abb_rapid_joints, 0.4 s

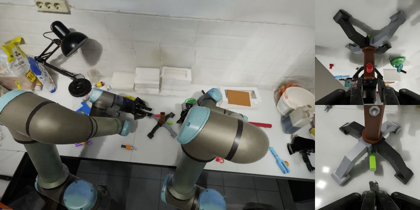R joints 71 -76 123 -124 -63 63, 468 -158 44, -5 50 -87, 100 10 0, 1. L joints 70 -72 131 -185 -142 47, 450 23 168, 8 -86 -50, 100 10 -1, 29. Camera -96 -38 1053, 56 2 -83, 6 -100 2
T_ROB_R: MoveAbsJ [71.1,-76.1,123.1,-123.5,-63.5,62.7], vmax, fine, tool0;
T_ROB_R: g_MoveTo 0.6;
T_ROB_L: MoveAbsJ [70.3,-72.5,131.3,-185.1,-142.1,47.2], vmax, fine, tool0;
T_ROB_L: g_MoveTo 29.4;

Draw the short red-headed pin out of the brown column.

T_ROB_R: g_MoveTo 0.0;
T_ROB_L: MoveAbsJ [69.4,-68.4,130.8,-189.1,-142.5,44.3], vmax, fine, tool0;
T_ROB_L: g_MoveTo 29.2;
